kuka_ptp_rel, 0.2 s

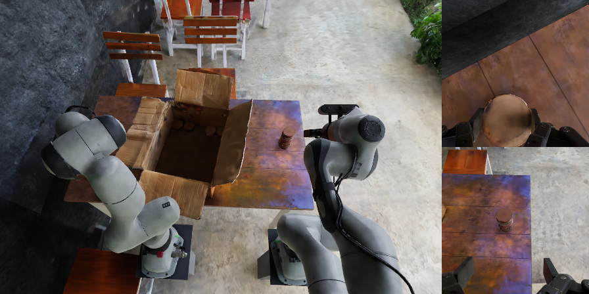R joints -5 -64 -5 -161 -1 126 -10, 356 -338 399, 50 -1 -87, 3 -100 3, 87. L joints 33 21 13 -137 5 173 -23, 391 712 55, 14 26 -96, 88 -47 0, 62. Camera -188 20 1242, 49 2 -87, 5 -100 0

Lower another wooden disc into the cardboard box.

L: PTP_REL {A1 -2.92, A2 -6.24, A3 2.03, A4 -1.18, A5 1.88, A6 -5.03, A7 -1.67}
L: GRIP(40.3)
